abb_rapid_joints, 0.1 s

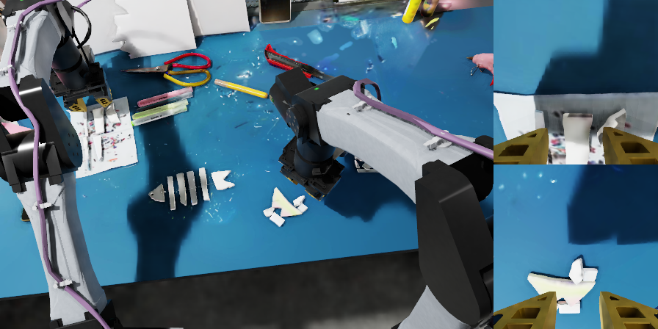R joints 27 104 70 -58 0 67, 280 -85 62, -2 0 -100, -63 -77 1, 25. L joints 14 150 137 -79 -1 -3, 479 355 30, -2 1 -100, 30 -95 -1, 33. Camera 0 -5 719, 44 4 -90, 2 -100 -3
T_ROB_R: MoveAbsJ [27.3,103.5,70.2,-57.5,-0.3,66.5], vmax, fine, tool0;
T_ROB_R: g_MoveTo 24.7;
T_ROB_L: MoveAbsJ [14.2,149.8,137.3,-78.5,-0.8,-3.3], vmax, fine, tool0;
T_ROB_L: g_MoveTo 32.6;

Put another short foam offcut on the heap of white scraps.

T_ROB_R: MoveAbsJ [28.0,103.0,69.2,-56.8,-0.3,67.6], vmax, fine, tool0;
T_ROB_R: g_MoveTo 24.4;
T_ROB_L: MoveAbsJ [15.0,149.9,141.3,-82.1,-0.1,-2.6], vmax, fine, tool0;
T_ROB_L: g_MoveTo 33.5;
